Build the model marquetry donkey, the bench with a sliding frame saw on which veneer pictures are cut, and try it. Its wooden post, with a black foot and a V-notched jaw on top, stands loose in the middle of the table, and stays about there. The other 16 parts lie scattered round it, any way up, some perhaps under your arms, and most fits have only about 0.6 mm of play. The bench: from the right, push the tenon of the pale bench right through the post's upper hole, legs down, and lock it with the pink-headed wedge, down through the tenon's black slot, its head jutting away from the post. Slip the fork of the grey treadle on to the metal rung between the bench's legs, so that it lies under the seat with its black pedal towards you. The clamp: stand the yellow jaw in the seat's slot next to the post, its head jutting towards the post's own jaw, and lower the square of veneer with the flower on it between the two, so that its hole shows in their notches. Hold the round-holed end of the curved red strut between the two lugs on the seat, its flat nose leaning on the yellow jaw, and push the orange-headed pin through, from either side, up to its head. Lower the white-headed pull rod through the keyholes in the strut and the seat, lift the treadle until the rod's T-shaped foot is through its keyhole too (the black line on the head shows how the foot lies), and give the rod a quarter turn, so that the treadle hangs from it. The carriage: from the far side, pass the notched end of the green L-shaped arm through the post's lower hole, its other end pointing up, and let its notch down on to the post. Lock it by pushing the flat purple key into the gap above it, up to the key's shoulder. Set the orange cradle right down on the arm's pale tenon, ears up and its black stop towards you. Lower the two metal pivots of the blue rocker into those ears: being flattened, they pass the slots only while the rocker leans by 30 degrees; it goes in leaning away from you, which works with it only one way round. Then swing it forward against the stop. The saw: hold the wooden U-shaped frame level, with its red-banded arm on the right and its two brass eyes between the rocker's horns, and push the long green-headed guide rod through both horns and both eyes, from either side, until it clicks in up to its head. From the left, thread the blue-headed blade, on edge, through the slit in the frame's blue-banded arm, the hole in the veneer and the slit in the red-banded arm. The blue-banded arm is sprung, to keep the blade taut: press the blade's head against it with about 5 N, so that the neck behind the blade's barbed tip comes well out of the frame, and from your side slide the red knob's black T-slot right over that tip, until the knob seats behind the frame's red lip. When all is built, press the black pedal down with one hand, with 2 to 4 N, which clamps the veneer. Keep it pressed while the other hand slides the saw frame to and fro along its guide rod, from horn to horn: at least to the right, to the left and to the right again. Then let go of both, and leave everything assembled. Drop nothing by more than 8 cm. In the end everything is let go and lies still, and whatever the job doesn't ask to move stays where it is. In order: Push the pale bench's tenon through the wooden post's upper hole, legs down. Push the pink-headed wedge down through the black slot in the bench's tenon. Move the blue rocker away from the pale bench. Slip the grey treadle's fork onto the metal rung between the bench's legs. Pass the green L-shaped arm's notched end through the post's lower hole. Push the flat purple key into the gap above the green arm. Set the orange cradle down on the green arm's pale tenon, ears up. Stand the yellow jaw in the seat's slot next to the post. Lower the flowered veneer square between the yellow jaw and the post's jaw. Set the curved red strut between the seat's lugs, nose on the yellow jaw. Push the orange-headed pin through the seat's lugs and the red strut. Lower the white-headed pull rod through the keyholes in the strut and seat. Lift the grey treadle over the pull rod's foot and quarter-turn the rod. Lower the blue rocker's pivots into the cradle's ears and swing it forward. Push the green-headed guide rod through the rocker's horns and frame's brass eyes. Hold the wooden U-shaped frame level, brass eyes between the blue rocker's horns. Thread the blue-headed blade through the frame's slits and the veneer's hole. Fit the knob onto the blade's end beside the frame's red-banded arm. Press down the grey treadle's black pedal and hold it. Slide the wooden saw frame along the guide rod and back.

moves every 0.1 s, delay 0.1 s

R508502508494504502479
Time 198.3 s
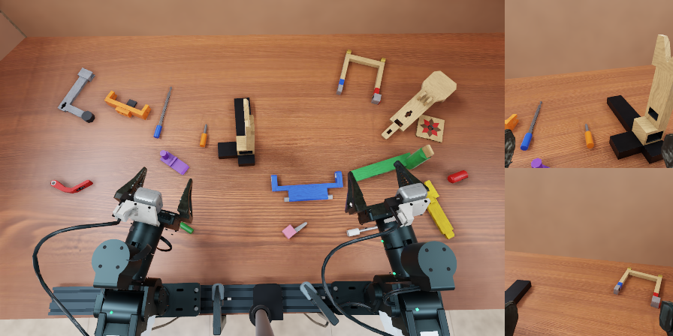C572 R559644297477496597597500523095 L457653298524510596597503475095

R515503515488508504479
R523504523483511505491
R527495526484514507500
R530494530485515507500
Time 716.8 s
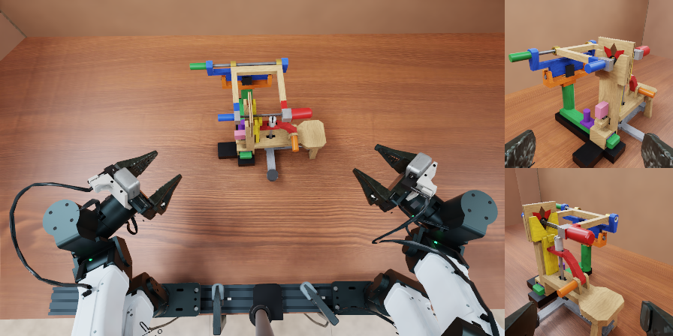C572 R557646303429501570570500571069 L459648302569506572572502431069

done
